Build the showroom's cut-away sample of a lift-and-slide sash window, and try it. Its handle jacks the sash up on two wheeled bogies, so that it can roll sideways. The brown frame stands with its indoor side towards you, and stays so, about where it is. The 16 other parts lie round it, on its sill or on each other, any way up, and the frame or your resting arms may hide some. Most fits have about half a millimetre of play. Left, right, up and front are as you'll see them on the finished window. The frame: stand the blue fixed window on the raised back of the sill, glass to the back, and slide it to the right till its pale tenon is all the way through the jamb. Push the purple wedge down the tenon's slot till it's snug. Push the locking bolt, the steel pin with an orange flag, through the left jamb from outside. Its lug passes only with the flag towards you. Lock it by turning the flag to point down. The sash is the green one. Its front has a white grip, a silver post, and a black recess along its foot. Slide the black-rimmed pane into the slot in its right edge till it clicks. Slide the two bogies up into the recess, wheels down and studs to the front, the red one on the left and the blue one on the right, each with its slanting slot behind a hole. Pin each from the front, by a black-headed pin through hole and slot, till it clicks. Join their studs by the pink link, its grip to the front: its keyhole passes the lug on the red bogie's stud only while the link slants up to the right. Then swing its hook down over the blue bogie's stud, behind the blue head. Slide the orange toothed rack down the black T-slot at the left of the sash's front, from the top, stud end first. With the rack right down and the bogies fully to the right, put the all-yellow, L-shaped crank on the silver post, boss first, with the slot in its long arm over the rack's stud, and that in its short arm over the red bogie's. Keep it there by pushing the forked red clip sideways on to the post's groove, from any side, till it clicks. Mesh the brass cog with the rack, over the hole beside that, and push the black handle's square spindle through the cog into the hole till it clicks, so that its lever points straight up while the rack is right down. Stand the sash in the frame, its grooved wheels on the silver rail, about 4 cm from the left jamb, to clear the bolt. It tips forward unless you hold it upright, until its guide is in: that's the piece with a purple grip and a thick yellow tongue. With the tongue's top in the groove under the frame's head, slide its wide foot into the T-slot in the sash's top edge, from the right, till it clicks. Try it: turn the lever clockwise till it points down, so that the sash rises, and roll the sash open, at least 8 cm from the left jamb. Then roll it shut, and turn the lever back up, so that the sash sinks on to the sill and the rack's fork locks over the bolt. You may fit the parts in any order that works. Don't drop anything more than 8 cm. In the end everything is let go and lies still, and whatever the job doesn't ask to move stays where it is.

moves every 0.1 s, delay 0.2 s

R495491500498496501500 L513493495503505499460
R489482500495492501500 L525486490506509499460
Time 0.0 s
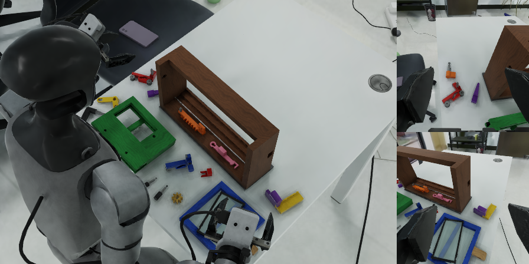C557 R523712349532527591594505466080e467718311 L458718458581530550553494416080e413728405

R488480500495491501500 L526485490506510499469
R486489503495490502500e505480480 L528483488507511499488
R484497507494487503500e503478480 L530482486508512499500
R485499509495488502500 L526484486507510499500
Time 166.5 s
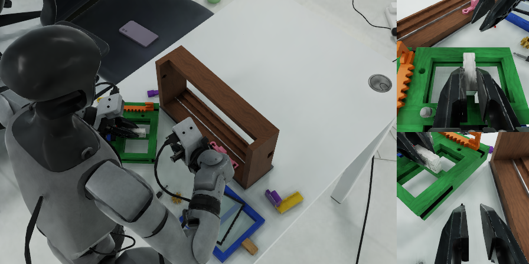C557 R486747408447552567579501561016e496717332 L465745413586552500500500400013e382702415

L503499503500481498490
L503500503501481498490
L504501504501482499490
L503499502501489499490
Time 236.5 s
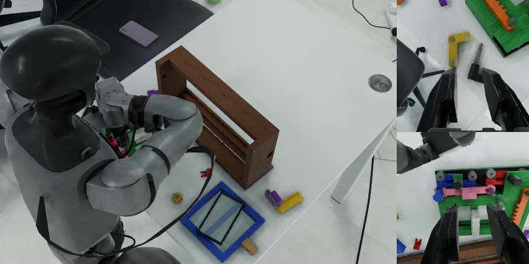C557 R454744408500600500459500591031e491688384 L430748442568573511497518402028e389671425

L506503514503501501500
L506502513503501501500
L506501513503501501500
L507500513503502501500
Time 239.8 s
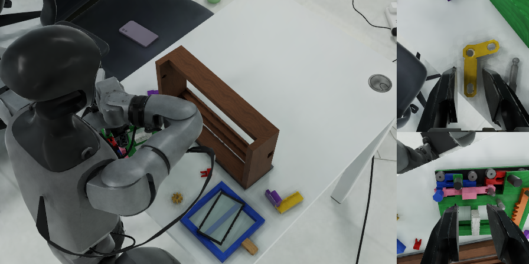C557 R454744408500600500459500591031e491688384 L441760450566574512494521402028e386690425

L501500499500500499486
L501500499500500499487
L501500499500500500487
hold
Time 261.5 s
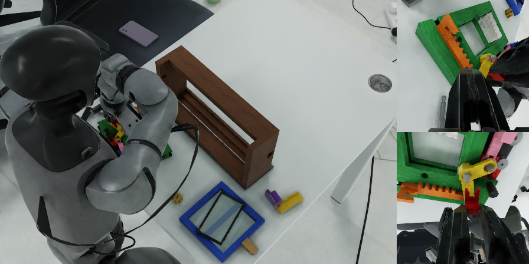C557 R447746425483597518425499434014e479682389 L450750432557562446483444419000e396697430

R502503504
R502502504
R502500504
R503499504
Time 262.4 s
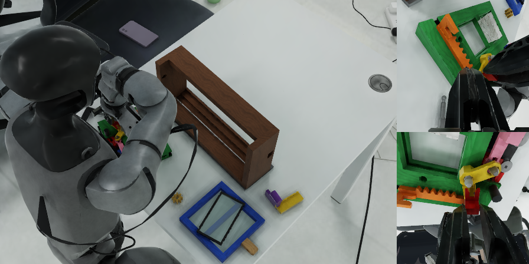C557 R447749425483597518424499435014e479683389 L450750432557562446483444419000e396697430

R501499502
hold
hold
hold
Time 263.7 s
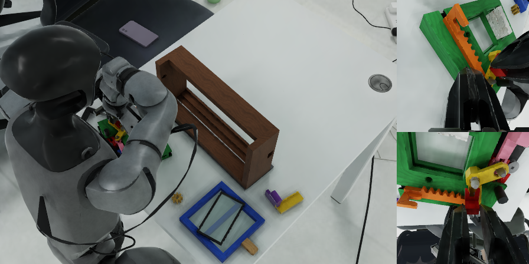C557 R448749426484597520424501435014e479683389 L450754432557563446483445418000e397699430

L497507498500499502500
L496508498499499503500
L495509498499498504500
L494511498499498505500
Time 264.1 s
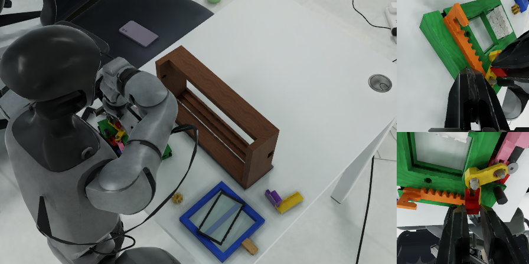C557 R448749426484597520424501435014e479683389 L450754432557563447483445418000e397699430

L493512498499498505500
L493512498500498505500
L494511498500498505500
L494511498500498505500
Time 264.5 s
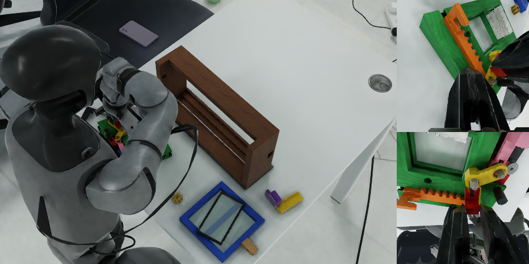C557 R448749426484597519424501435014e479683389 L450754432557562446483445418000e397699430

L493511498500498505500
L493511498500498504500
L493511498500498504500
L493511498500498505500
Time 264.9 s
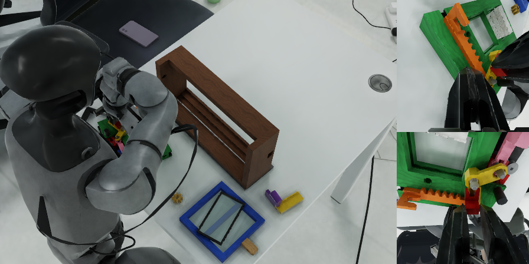C557 R448749426484597519424501435014e479683389 L450754432557562446483445418000e397699430

L494511498500498505500
L493511498499498505500
L493511498499498505500
L493511498500498505500
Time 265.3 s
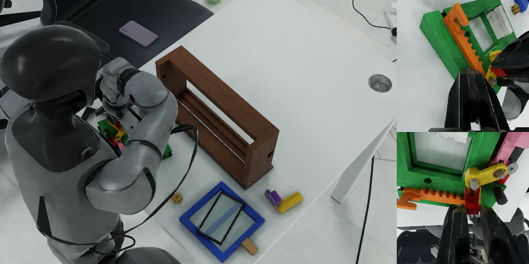C557 R448749426484597519424501435014e479683389 L450754432557563446483445418000e397699430

L494511498500498505500
L494511498500498505500
R501501497 L493511498500498505500
R503502495 L493511498500498504500
R504502493 L493511498500498504500
R504501493 L493511498499498505500
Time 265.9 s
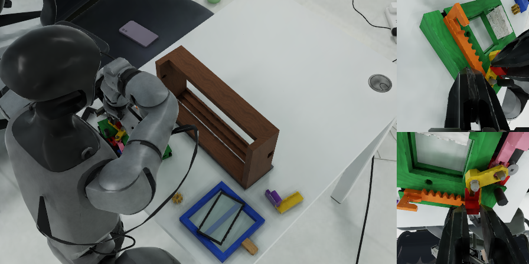C557 R449750426484597520424501435014e480683389 L450754432557563446483445418000e397699430

R504501494 L494511498499498505500
R503500497 L493511498499498505500
R502499498 L493511498500498504500
R502499498 L494511498500498504500
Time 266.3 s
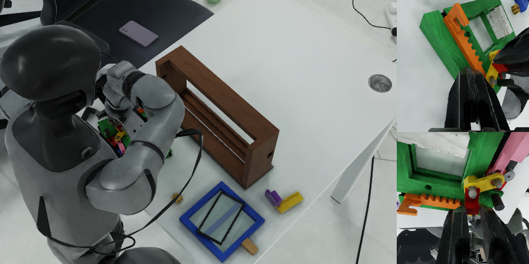C557 R449750424483596520425501434014e483684388 L450754432557563446483445418000e397699430

R502498499 L494511498500498505500
R502498499 L493511498499498505500
R502499500 L493511498499498505500
R502499500 L494511498500498504500
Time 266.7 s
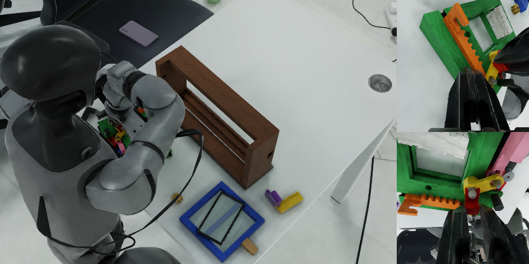C557 R449750424483597520424501434014e483684388 L450754432557563446483445418000e397699430

R502500500 L493511498500498505500
R501501499 L494511498500498505500
L493511498500498505500
R500502501 L493511498500498505500
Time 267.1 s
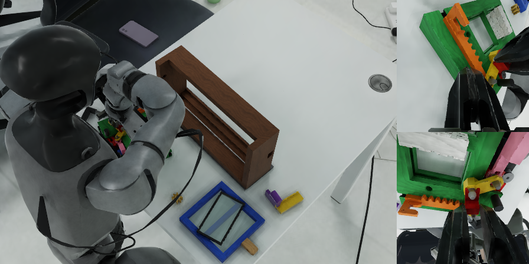C557 R450750424484597520424501435014e483684388 L450754432557562446483445418000e397699430

R500500500 L493511498500498504500
R500499499 L493511498500498504500
R501499498 L493511498499498505500
R502499499 L494511498499498505500
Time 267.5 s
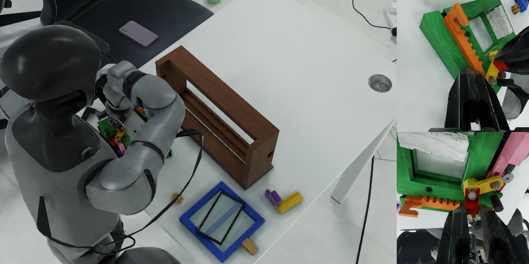C557 R450750423484597519424500435014e483684388 L450754432557563446483445418000e397699430

R502500499500501499490 L493511498499498505500
R503501498 L493511498500498504500
R504502497499501498490 L493511498500498504500
R505502496 L494511498500498505500
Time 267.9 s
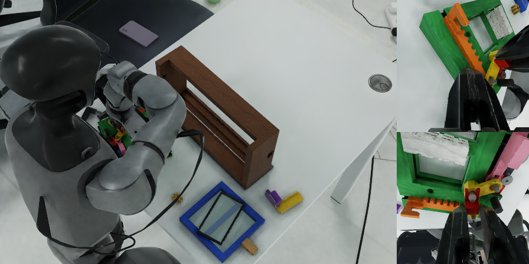C557 R450750423485597520424501435014e483683388 L450754432557562446483445418000e397699430

R507503496498500497490 L494511498500498505500
R508504494497500497490 L493511498499498505500
R508503495497500497490 L493511498500498505500
R507503495497500497490 L493511498500498505500
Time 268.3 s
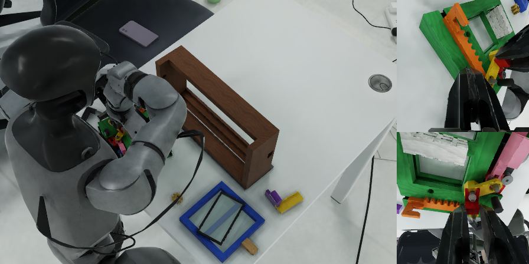C557 R450750423485597520424501435014e484684388 L450754432557562446483445418000e397699430

R507503495497500497490 L493511498500498505500
R507503495498500497490 L493511499500498505500
R506503495498500497490 L493511499500498505500
R506503495498500497490 L493511498500498505500
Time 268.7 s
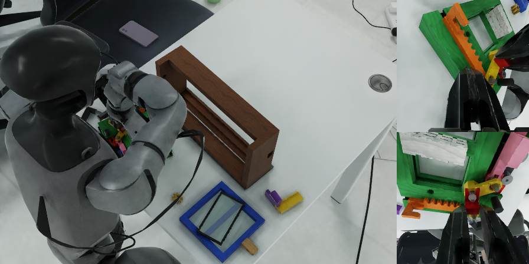C557 R451750423485597519424501435014e484683388 L450754432557562446483445418000e397699430

R507503496498500497490 L493511498500498505500
R505503496498500498490 L493511499500498505500
R504502496 L492511499500498505500
R503502497 L492511499500498505500
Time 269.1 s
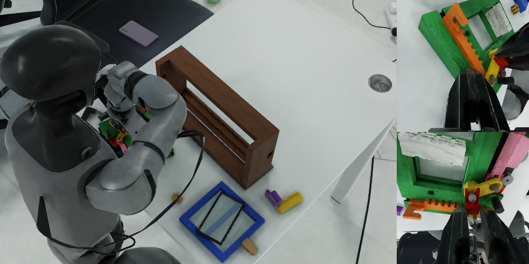C557 R451750422486597519424502435014e484683388 L451754432557562446483445418000e397699430

R503502497 L492511499500498505500
R503502498 L492511500500498505500
R503502498 L492511500500498505500
R503502498 L492511500500498505500
R502502498 L492511500500498505500
R502502497 L492511500500498505500
R502502498 L492511500500498505500
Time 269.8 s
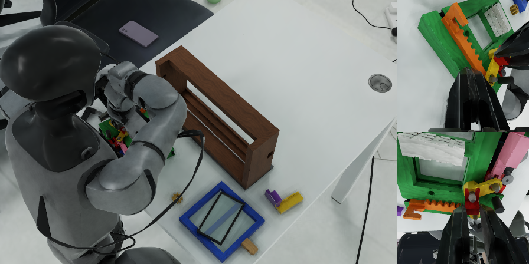C557 R451750422486597519424502435014e484683388 L451754432557562446482445419000e397699430

R502502497 L492511500500498505500
R502502498 L492511500500498505500
R501500499 L497503499500499502500
R499499501500500500490 L502494499500501499500
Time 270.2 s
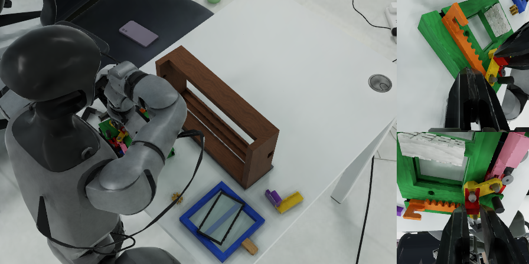C557 R451750422486597519424502435014e484683388 L451754432557562445482444419000e397699430

R499499501501500500519 L501486499
R497499502501500501519 L501479499
R496492502502500502514 L503483498
R491485503503500505500 L504492497
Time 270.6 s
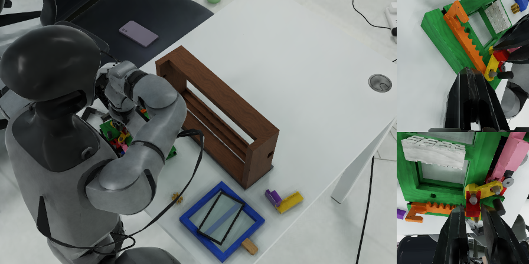C557 R454750421490598516424503435024e484683388 L450752433556563446483446418000e396698430

R490484504503500505500 L503497498
R488485505503500505500 L503498499
R488486505503500505500 L502498499
R489486505503500505500 L502498499
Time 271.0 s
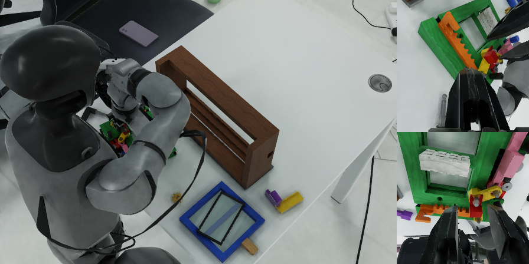C557 R456748420491598516423503436032e485681387 L450749432556563446483445418000e395696430

R489487505503500505500 L502499499
R489488505503500505500
R489489506504500505500
R489489506504500505500
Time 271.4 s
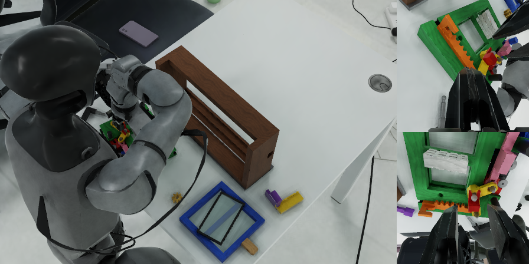C557 R456745419491598515423503436032e486680387 L451749432557562446482445418000e395696430

R489489506504500504500
R489490506503500504500
R488492506503500505500
R488494507503500505500
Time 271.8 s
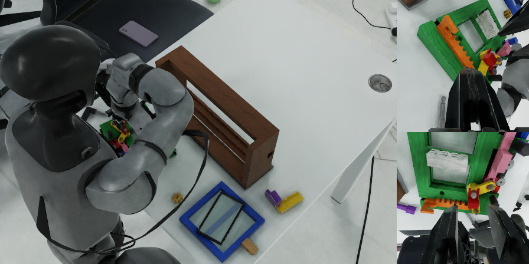C557 R456743419491598516424503436032e487679387 L451749432557562446482445418000e396696430

R488494507503500505500
R488495507503500505500
R488495507504500505500
R491496506503500504500
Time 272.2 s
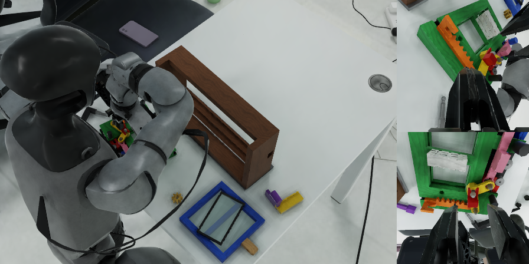C557 R456743419491598516424503435032e487678387 L451749432557562446482445418000e396696430

R494497504
R498499502
R499499501
hold
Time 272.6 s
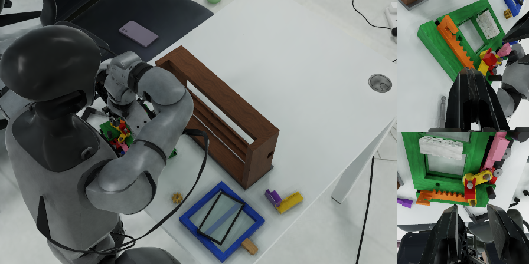C557 R453742420487598518424501435032e487678387 L451749432557562446482445418000e396696430

hold
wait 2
R497489489498505500514
R494478477496510501514
R494478468491515503508
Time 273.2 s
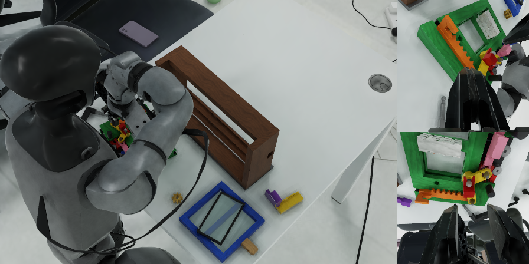C557 R453741421487597519423502436035e487678387 L451749432557562446482445418000e396696430

R497483468489517504500
R501489472489519504500
R505494472488520503500
R507496473488520503500
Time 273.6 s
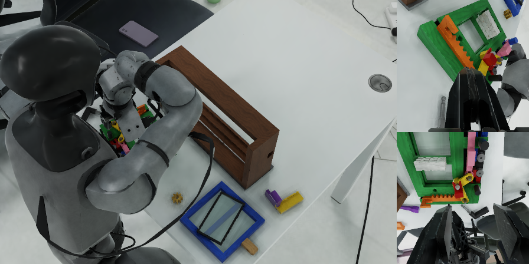C557 R453734413488598515413496452046e492675384 L451749432557562446482445418000e396696430

R508498474488520503500
R509499475488520503500
R509501475488520503500
R510502475488520503500
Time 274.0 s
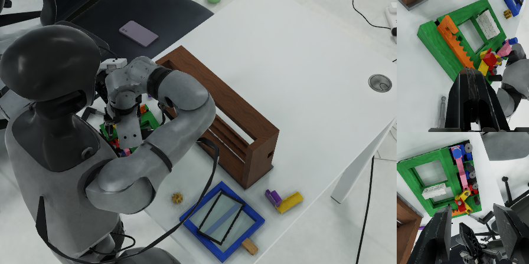C557 R456732406487599507404489475046e498673380 L451749432557562446482445418000e396696430

R511503476488520503500
R512503476488520503500e518509482
R512504477488520504500e517510481
R511503479488519504500
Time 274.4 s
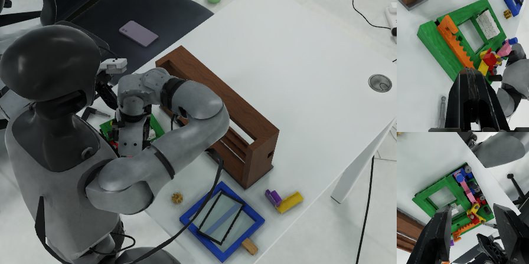C557 R461732398485599499401485502046e504673375 L451749432557562446482445418000e396696430

R511503481489519504500
R513505479488519503500
R514507479488520503500
R513507480488519503500
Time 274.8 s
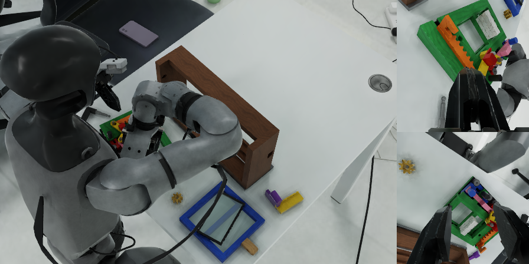C557 R467733392480598492405483528046e509675367 L451749432557562446482445418000e396696430

R513508480488519504500
R514508481488519504500
R514509482488520504500
R514510484489520504500e507510478
